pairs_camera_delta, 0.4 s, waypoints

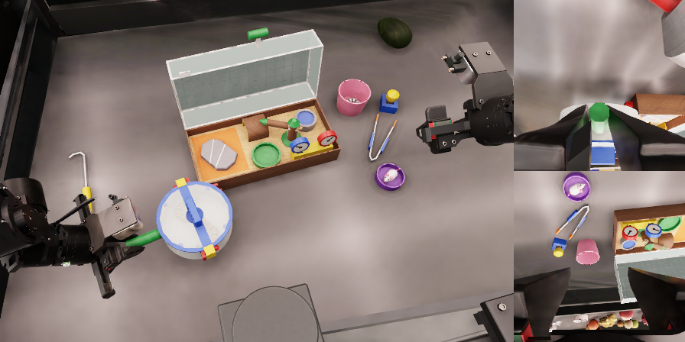R 270 -61 560, -23 -1 97, -96 17 -22, 59. L -206 123 641, 55 13 83, -42 -81 41, 17. Camera 713, 0 -48 -88

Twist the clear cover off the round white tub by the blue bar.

R: position x=-48 y=+19 z=+9 rotation rx=+1.8 ry=-6.6 rz=-11.6 grip=+1 | L: position x=+17 y=+42 z=+29 rotation rx=-1.5 ry=+5.6 rz=+4.0 grip=-17
